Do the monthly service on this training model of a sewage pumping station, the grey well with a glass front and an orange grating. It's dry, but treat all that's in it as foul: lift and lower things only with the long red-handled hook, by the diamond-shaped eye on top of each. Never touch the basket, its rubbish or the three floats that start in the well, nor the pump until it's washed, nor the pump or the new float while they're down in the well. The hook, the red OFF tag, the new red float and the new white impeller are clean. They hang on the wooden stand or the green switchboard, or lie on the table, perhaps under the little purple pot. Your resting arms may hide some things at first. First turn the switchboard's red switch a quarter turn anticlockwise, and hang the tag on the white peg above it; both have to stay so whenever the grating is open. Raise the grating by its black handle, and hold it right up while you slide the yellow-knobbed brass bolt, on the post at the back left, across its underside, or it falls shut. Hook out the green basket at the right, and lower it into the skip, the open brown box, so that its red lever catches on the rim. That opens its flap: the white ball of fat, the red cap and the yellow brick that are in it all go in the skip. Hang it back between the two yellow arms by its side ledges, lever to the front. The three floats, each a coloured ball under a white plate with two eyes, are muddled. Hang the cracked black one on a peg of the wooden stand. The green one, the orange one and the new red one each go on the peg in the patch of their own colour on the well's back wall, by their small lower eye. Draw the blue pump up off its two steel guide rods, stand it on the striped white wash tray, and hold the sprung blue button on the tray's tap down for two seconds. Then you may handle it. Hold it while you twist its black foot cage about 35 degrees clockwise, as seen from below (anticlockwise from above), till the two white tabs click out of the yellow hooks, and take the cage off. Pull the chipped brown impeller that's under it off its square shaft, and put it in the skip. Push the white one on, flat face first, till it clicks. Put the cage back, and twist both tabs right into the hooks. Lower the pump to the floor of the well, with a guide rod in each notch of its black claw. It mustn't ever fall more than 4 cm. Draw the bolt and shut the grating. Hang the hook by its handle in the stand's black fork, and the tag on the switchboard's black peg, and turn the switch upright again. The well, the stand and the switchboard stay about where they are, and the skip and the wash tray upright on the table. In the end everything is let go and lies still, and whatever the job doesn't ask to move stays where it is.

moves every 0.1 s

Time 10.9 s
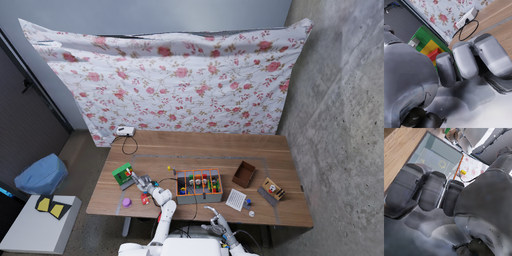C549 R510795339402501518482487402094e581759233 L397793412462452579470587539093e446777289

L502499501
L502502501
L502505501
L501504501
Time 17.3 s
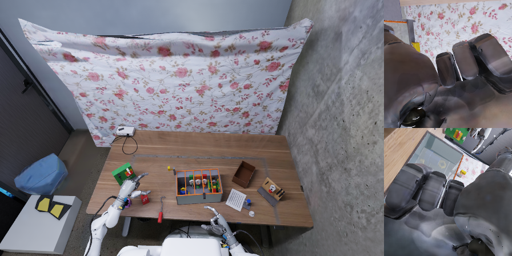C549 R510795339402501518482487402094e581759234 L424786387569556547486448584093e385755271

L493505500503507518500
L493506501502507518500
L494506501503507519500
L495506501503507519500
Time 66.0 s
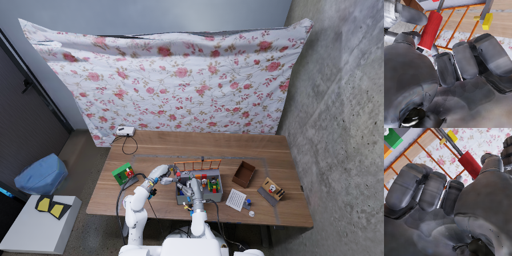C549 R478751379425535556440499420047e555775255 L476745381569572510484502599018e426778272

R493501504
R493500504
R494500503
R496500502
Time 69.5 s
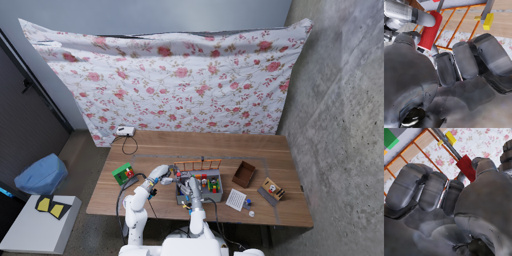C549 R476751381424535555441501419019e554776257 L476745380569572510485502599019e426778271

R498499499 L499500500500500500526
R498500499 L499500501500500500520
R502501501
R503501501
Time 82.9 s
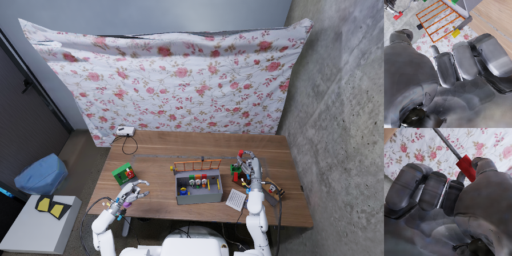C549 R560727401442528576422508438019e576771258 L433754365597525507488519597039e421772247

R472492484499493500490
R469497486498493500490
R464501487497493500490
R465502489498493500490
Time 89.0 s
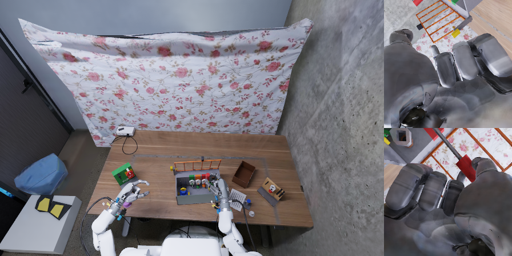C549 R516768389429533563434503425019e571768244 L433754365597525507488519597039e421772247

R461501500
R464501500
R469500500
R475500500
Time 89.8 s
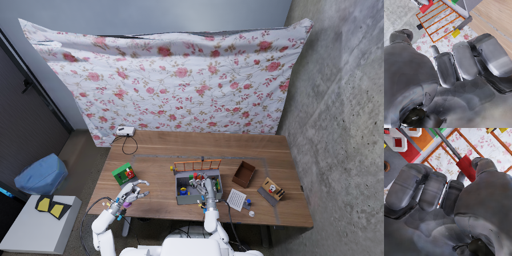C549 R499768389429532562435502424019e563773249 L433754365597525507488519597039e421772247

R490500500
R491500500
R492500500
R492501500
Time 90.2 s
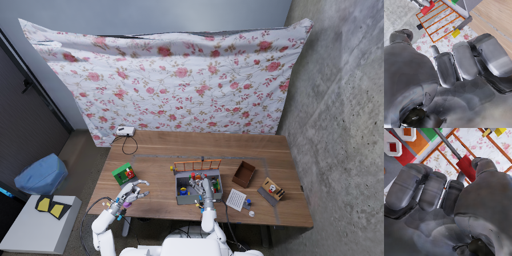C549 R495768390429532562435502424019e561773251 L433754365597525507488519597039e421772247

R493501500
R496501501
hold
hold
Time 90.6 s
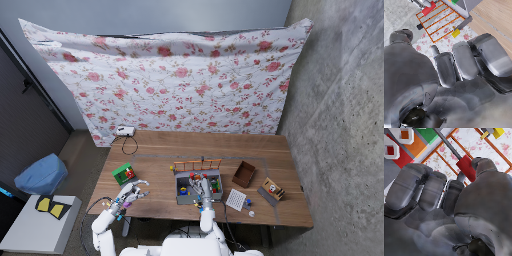C549 R494769390429532562435502424019e560774252 L433754365597525507488519597039e421772247

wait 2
R500500507499499500490
R499500513
R500499518
R500499519
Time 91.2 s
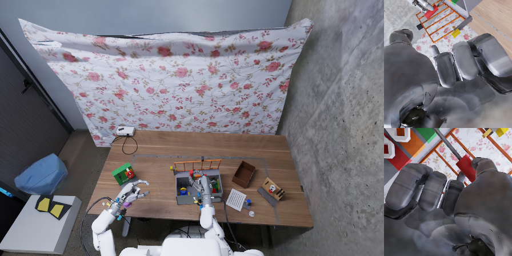C549 R494769394428533561435501424019e559775255 L433754365597525507488519597039e421772247

R500495514
R500491508
R501488504
R501487501
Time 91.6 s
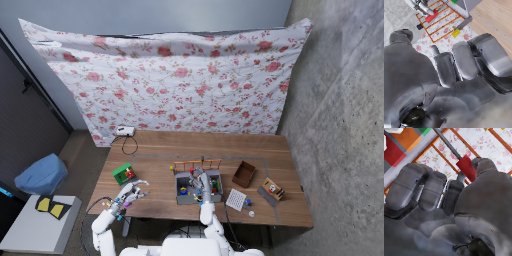C549 R494767397428533561435501424019e558776258 L433754365597525507488519597039e421772247

R501491496
R500495490
R500498487
R500500486
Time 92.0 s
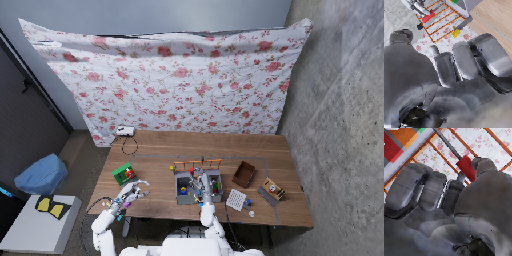C549 R494763394428533562435502424019e559775256 L433754365597525507488519597039e421772247

R501499484
R501500482
R501483486
R500466491
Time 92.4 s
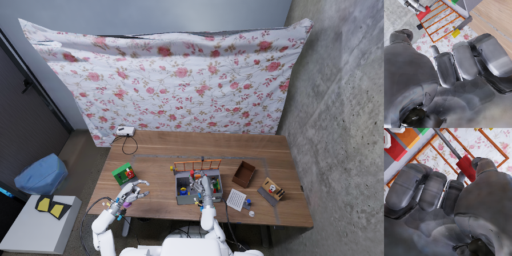C549 R495760389429534561435501424019e560774253 L433754365597525507488519597039e421772247

R499451494
R499447497
R498445497502499501490
R498445497503499501490
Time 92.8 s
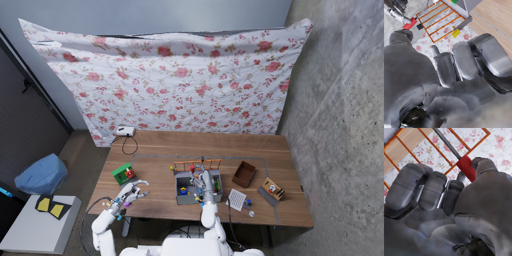C549 R495744388429534562435502424019e558776258 L433754365597525507488519597039e421772247

R502462491510500497490
R506479485516501494490
R518499482515504492490
R529507483513506491490
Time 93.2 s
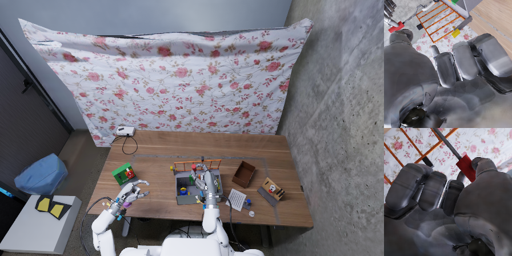C549 R499732383434525570433522429019e565773255 L433754365597525507488519597039e421772247

R524508488508504493490
R525509491505504495490
R532506491505505496490
R533507492504506495490
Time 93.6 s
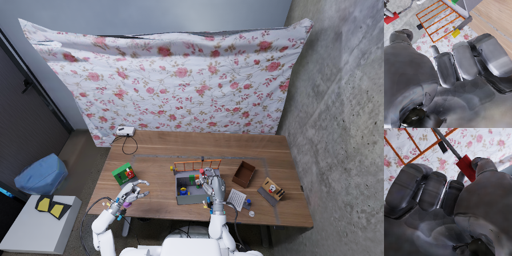C549 R510734378440523577431533436019e575768246 L433754365597525507488519597039e421772247

R534508493503506496490
R536507493503506497490
R534507494502506497490
R534508495501507497490
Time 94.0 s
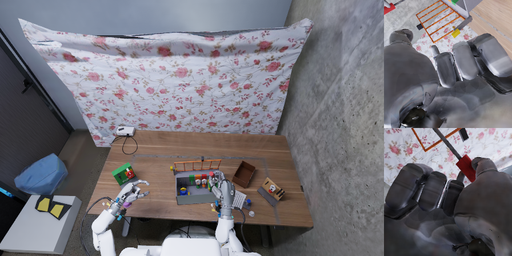C549 R523735376448522583427538444019e580762239 L433754365597525507488519597039e421772247

R535508495500507498490
R533508496500506499490
R534508497500506499490
R536508498499507499490
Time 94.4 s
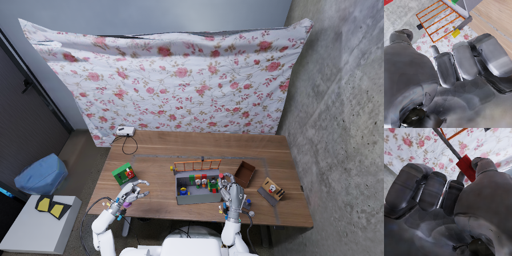C549 R536738374456522587422539451019e582758233 L433754365597525507488519597039e421772247

R534508498499507499490
R534508499499507500490
R536509499499508501490
R534508500499508501490e488497486
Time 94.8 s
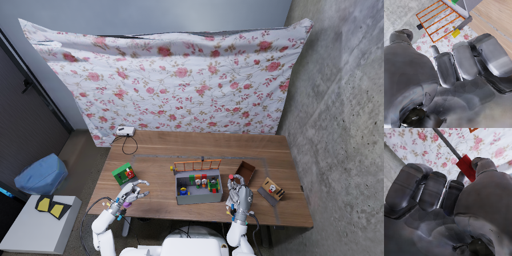C549 R550740373465522591417538458019e581755228 L433754365597525507488519597039e421772247

R534508501498508502490e485500487
R536509502497509502490
R533508501498508502490
R533508502498508503490
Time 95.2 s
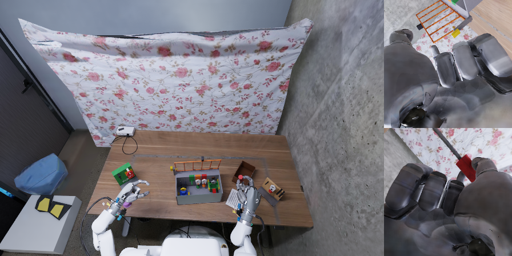C549 R562743374474524594412534467019e576756225 L433754365597525507488519597039e421772247

R536509503498509504490
R534508504498509503490e482508498
R534507506498509504490e480511502
R535508507497510505490
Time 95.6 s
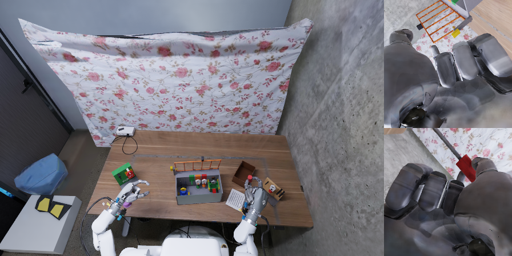C549 R576747375484526595406527477019e570759225 L433754365597525507488519597039e421772247

R532507507497510505490
R531507508498510506490
R533508510498511507490
R530507510498510506490
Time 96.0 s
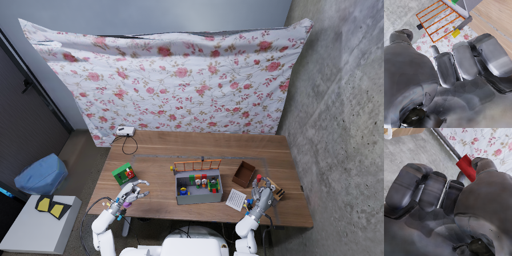C549 R589752377496529596402518491018e564764231 L433754365597525507488519597039e421772247

R529506512498511507490
R530508513498512509490
R524506512499509508490
R519503512500507506490
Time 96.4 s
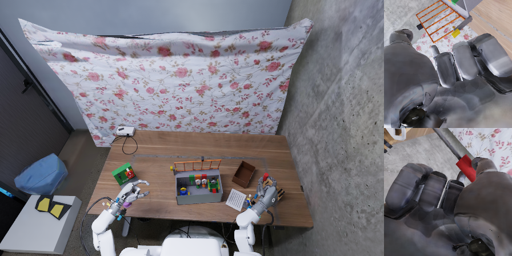C549 R599755381506531595400508504018e559770241 L433754365597525507488519597039e421772247

R517503511499506504490
R515503510500505504490
R513502508500504503490
R510502505500503502490
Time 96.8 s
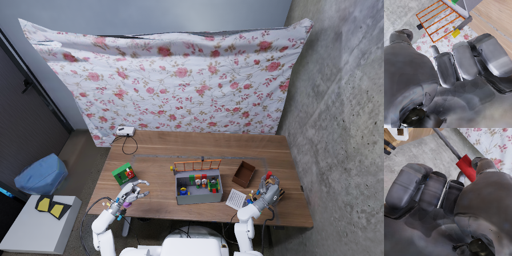C549 R604757384511533594401503510018e557773248 L433754365597525507488519597039e421772247

R508500505
R508501504
R508501505
R507501505e498502506
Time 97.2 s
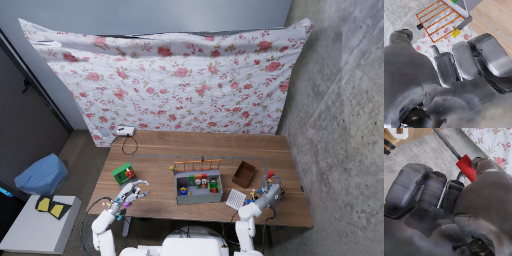C549 R607758386511533594401502511018e557774250 L433754365597525507488519597039e421772247

R506500505e498502507
R505500503
R503499502
R502499501
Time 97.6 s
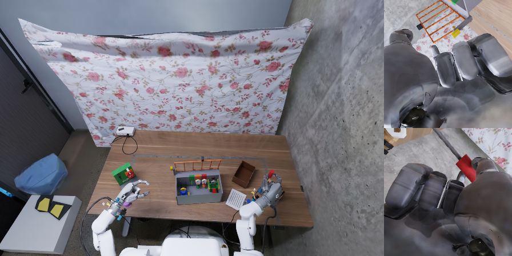C549 R608758387512532594401502511018e556774251 L433754365597525507488519597039e421772247

hold
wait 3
R503499503500501501490
R505499506
R507498508
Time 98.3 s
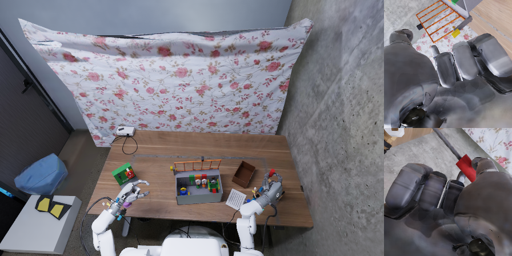C549 R610757389512532594401501512018e556775253 L433754365597525507488519597039e421772247

R508498508500501500490
R509499508
R508501508
R509502507
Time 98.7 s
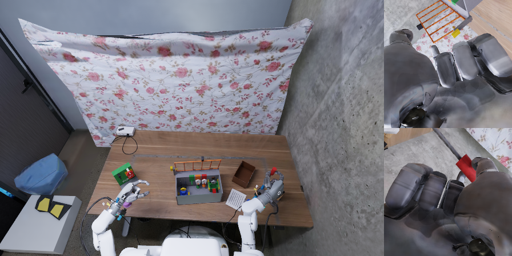C549 R613758391513533594401501513018e557775257 L433754365597525507488519597039e421772247

R509501507
R506500504
R503502502
R502505501
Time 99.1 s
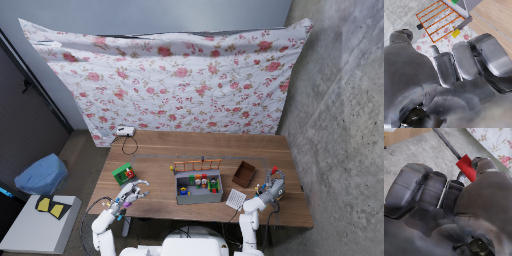C549 R615758393513532594401501513018e558776258 L433754365597525507488519597039e421772247

R502506501
R501506500
R501508499
R501509499
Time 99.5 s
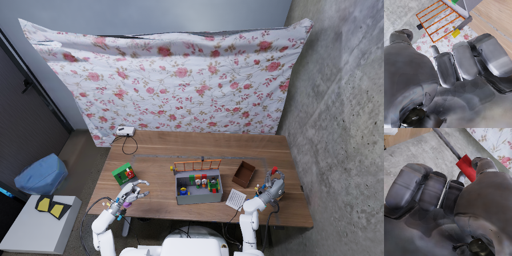C549 R615760393513532594401502513018e558776258 L433754365597525507488519597039e421772247

R501507499
R501503499
R500502499
R500501499
R500501499
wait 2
R494502494
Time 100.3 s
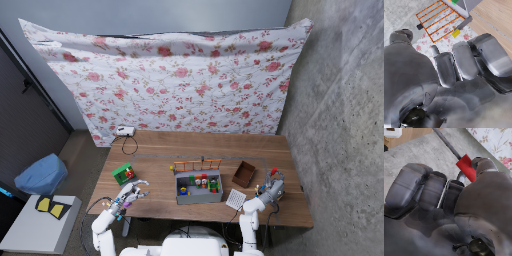C549 R615762393513532594401502513018e558776258 L433754365597525507488519597039e421772247

R489502490499498501490
R478501488499496500490
R470499487500495499490
R463499492500491498490
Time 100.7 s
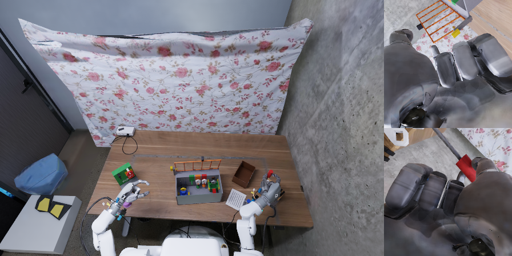C549 R606762389508533594400502508018e557774251 L433754365597525507488519597039e421772247

R461498498499488497490
R461497501498487496490
R474497501499492497490
R473496501500492498490
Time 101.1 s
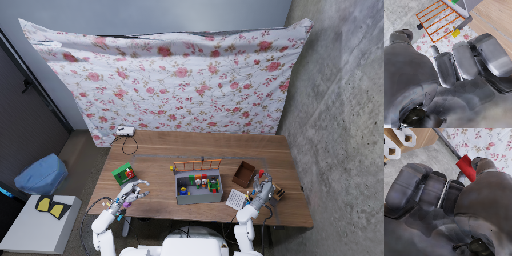C549 R594761389497534594400506494018e560772245 L433754365597525507488519597039e421772247

R467495501500490498490
R460494502500488497490
R473496501500492498490
R472496501500493499490
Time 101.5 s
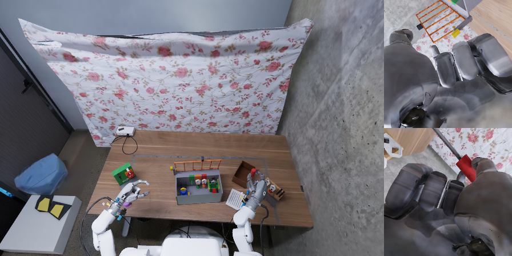C549 R582759390487534593402508483018e563770242 L433754365597525507488519597039e421772247

R467495501500491498490
R460494502500489498490
R472496501500493499490
R472496501500493500490
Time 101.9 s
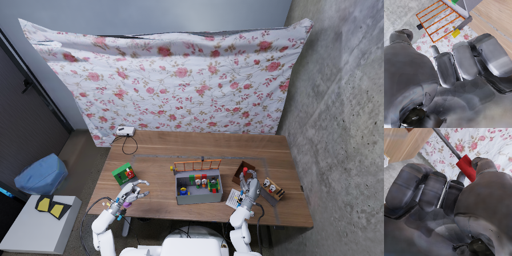C549 R571757391477535591404510472018e565769241 L433754365597525507488519597039e421772247

R466495502500491499490
R461493502500490499490
R472494502500493499490
R472494502500493500490
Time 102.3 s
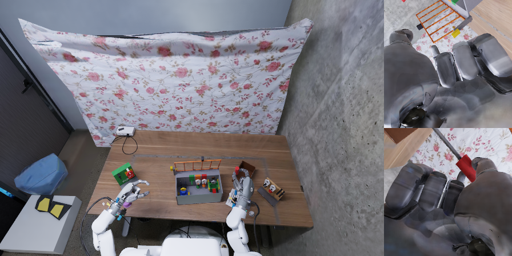C549 R559756392468536588408510462018e567769242 L433754365597525507488519597039e421772247

R467494502500492500490
R460493501501490500490
R472494501501493500490
R472495501500493500490
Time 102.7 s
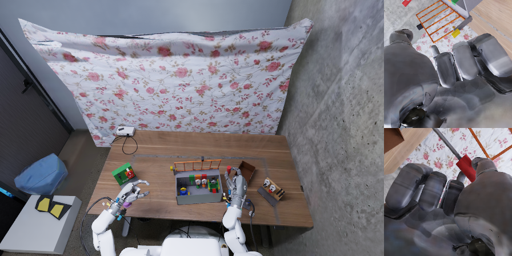C549 R547754393459535584412510453018e569770244 L433754365597525507488519597039e421772247

R466495501500492500490
R460494500501490501490
R472496500501493501490
R472498500500493501490
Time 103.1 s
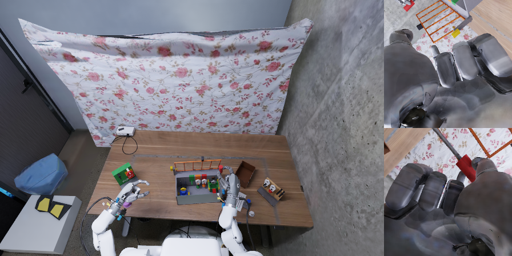C549 R535753393451535580417509445018e569770247 L433754365597525507488519597039e421772247

R466500500499492501490
R460499499499490501490
R472499499500493501490
R473501498500493501490
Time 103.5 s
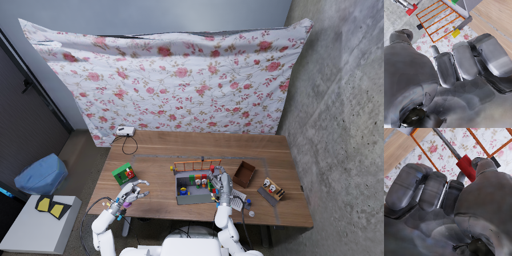C549 R524753393443534574423508437018e569771250 L433754365597525507488519597039e421772247

R467504497499492502490
R461505496498490503490
R472503497499493502490e503501509
R478509497499494502490
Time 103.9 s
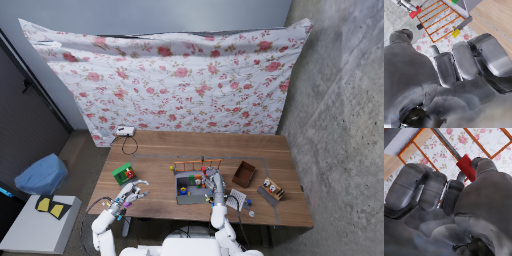C549 R511755392434533567430503429018e569772252 L433754365597525507488519597039e421772247

R479515496499494502490
R479519496499494502490
R485514497499495501490
R493514498
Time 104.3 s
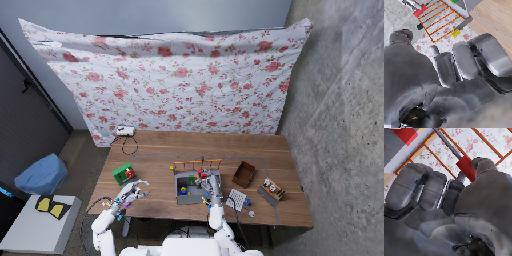C549 R505761391429532562434501425018e570772253 L433754365597525507488519597039e421772247

R498513499
R500514500
R500513500
R500510500
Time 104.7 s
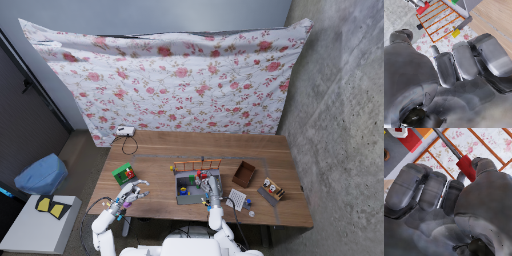C549 R504765391428532562435501424018e570772252 L433754365597525507488519597039e421772247

R500509500
R500509500
R500509500
R500507499
